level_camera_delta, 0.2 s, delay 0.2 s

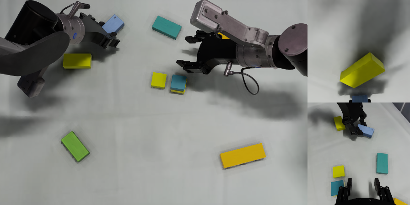R 60 803 308, -70 66 26, 34 -1 94, 48. L -121 841 372, 34 87 36, -73 0 68, 29. Camera 865, -2 97 24, 100 2 0

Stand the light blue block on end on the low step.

R511514551504514512505 L507474490488468507471
